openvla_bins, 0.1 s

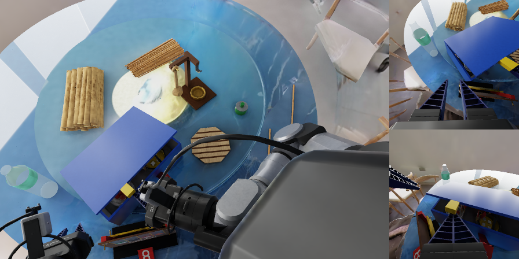R -161 166 645, -89 -12 43, 32 -84 43, 0. L -294 238 591, -23 -22 95, 94 -30 16, 32. Camera 825, 0 -46 -89

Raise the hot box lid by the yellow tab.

121 115 117 131 121 135 0 128 128 128 128 128 128 81
